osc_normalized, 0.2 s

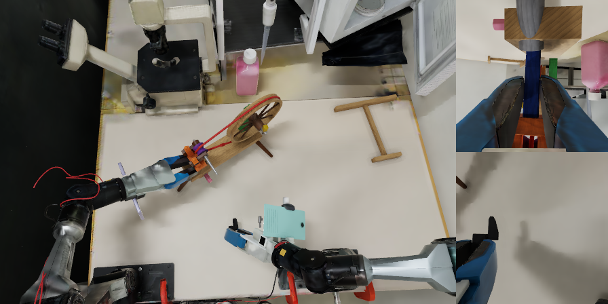R 112 -37 79, 44 49 -76, -11 -81 -58, 15. L 301 62 157, 36 -80 -49, 90 43 -3, 16. Camera 46 -24 984, 32 -1 -95, -7 -100 -1

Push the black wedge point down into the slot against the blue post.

[0.113, 0.055, 0.053, 0.296, 0.218, -0.322, 1.00, 0.000, 0.000, 0.000, 0.000, 0.000, 0.000, 1.00]
